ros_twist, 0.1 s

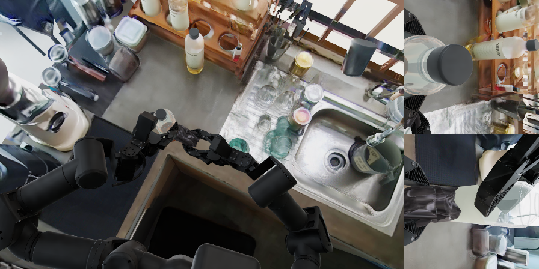R 398 215 181, 9 86 -50, 99 -10 0, 44. L 413 303 251, 74 -8 -67, -11 -99 0, 67. Camera 217 104 1253, 19 7 -98, 37 -93 0

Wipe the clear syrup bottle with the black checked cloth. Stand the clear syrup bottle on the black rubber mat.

right_twist: {linear: {x: -0.001, y: 0.011, z: 0.000}, angular: {x: 0.00, y: 0.00, z: 0.00}}
right_gripper: {position: 0.000}
left_twist: {linear: {x: 0.000, y: 0.000, z: 0.000}, angular: {x: 0.00, y: 0.00, z: 0.00}}
left_gripper: {position: 0.027}
